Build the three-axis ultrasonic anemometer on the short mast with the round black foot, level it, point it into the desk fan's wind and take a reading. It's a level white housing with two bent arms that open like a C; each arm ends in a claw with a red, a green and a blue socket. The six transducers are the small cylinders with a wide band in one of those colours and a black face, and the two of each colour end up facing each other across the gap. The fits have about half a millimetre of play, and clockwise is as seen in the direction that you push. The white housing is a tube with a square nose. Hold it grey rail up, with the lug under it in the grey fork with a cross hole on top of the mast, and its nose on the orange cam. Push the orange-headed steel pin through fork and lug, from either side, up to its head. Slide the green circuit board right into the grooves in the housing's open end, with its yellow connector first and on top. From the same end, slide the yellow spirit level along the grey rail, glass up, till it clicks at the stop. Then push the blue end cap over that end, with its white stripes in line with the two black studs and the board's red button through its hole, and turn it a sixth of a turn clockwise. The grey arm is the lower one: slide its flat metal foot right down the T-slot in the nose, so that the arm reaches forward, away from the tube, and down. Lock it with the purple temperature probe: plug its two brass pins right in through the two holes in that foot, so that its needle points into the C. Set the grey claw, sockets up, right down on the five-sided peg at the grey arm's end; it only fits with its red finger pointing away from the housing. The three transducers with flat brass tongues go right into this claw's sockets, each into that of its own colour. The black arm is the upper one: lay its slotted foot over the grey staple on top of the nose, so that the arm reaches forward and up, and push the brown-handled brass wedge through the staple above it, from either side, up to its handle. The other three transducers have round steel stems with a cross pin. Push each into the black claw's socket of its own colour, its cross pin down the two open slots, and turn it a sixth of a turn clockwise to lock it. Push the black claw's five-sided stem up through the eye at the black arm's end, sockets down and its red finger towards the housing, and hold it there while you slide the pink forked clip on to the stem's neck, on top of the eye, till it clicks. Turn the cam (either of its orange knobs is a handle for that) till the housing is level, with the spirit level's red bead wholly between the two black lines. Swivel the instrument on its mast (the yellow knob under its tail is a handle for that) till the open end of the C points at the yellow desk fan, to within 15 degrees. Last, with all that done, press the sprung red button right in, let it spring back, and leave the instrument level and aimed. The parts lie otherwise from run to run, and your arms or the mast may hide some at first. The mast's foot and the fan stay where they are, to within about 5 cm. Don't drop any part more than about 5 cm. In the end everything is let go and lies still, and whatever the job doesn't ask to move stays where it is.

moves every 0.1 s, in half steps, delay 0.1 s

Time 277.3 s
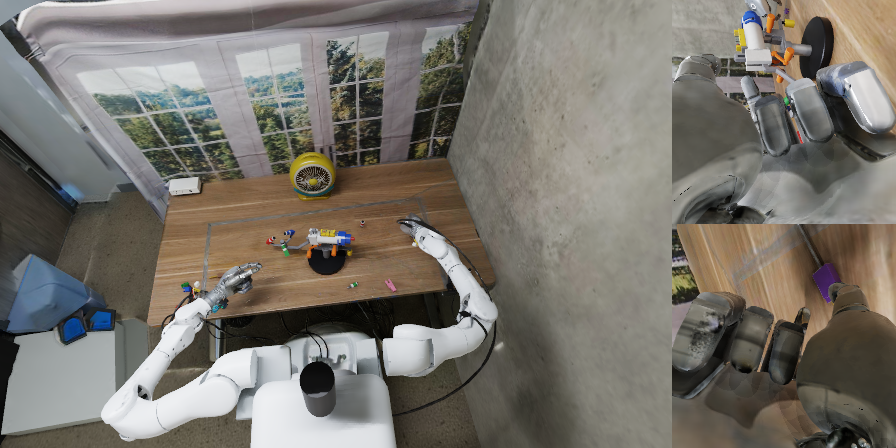C557 R586840460549582529545504411029e602758336 L426795396597479514507574567026e366750273

R510544507
R510526507
R508518504
R504508502500502500469
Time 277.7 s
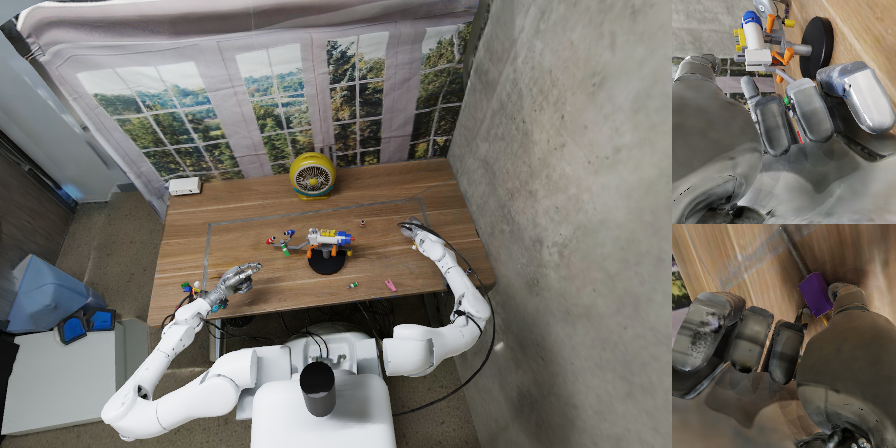C557 R588848461549582529544505411029e599762338 L426795396597479514507574567026e366750273

R502502500500502500469
R500502498500500500483
R500502498500500500483
R500502498498500500483
R500492498
R500480498
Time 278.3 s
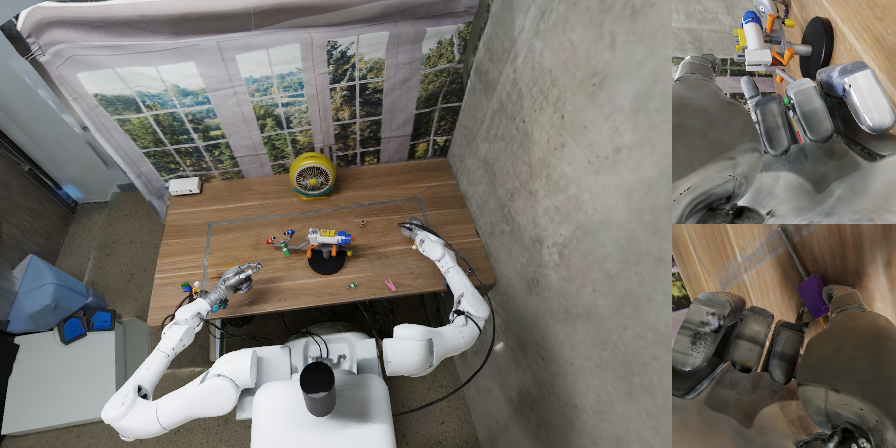C557 R588848462550582528544504410019e599762338 L426795396597479514507574567026e366750273

R500458500
R504438504
R506450508
R506472508
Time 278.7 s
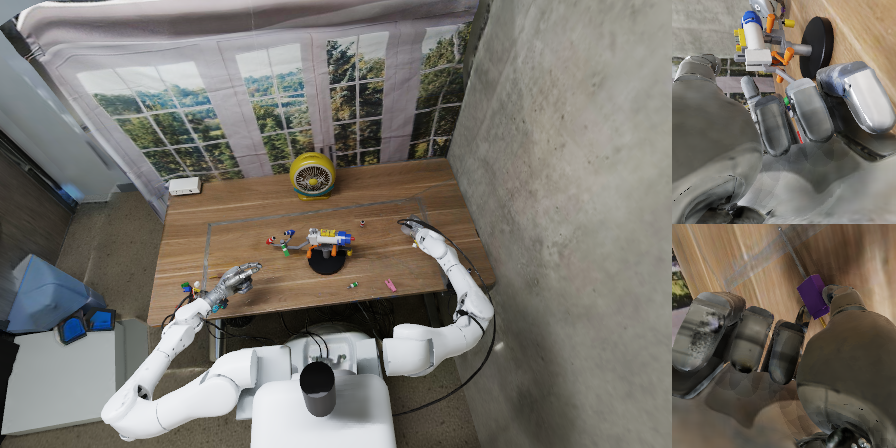C557 R587842461549583527544503410019e601759337 L426795396597479514507574567026e366750273

R504490504
R502492504
R504492504
R504492504
R502492504
R502494504
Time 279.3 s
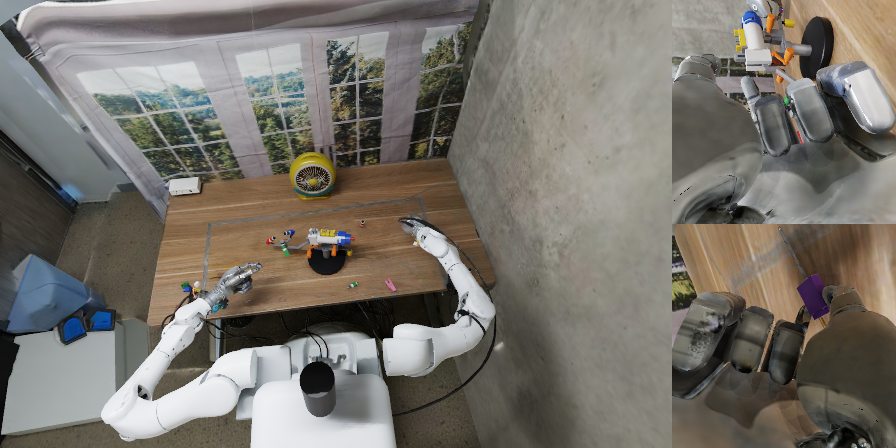C557 R588840461550582528544504410019e601759337 L426795396597479514507574567026e366750273

hold
hold
hold
hold
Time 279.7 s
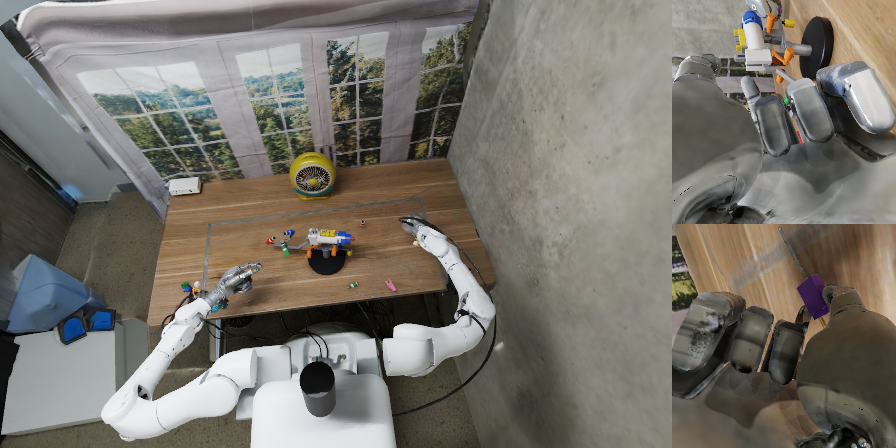C557 R588840462550582528544504410019e602758337 L426795396597479514507574567026e366751273

hold
R481480485495502510490 L509496509510502497500
R464462472491504519490 L521492515520506493500
R458450467489502521490 L527490520524506493500
R460452464487502521490 L537488518524508493500
R458452463487502523490 L545482517525510491500
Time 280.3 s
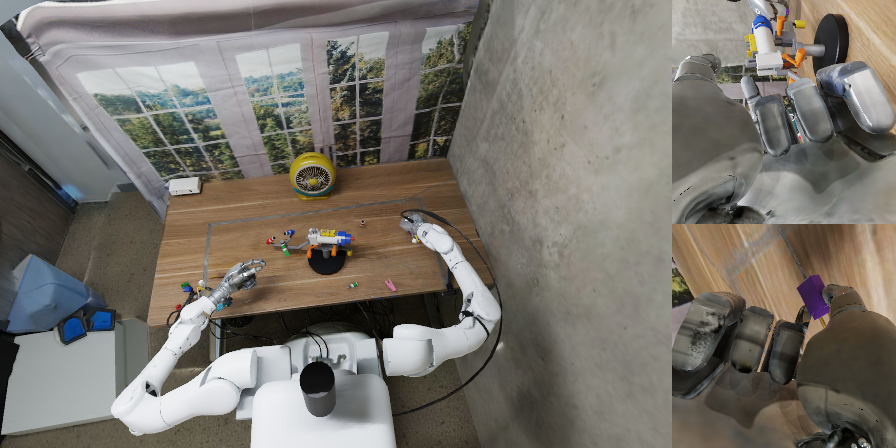C557 R580833456538590521541503409019e604755335 L430794398596474507512565575026e369758277

R460452466487500521490 L547482515523512491500
R462454464487500521490 L553480511523514491500
R460454464487500521490 L560478510522514493500
R462456466487500521490 L560476508520514493500
